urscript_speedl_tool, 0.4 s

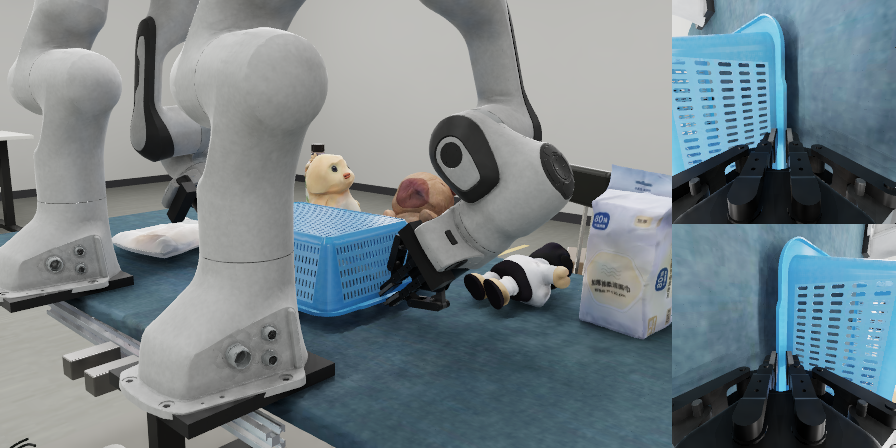R 87 307 924, -54 65 54, -46 -76 46, 9. L -173 312 1180, 56 64 -52, -46 76 45, 9. Camera 342, 0 21 98, 100 0 0

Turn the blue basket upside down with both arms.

speedl(in_tool([0.001, 0.001, 0.000, 0.00, 0.00, 0.00]), a=5) # right
rq_move(254) # right
speedl(in_tool([0.001, -0.001, 0.001, 0.00, 0.00, 0.00]), a=5) # left
rq_move(255) # left
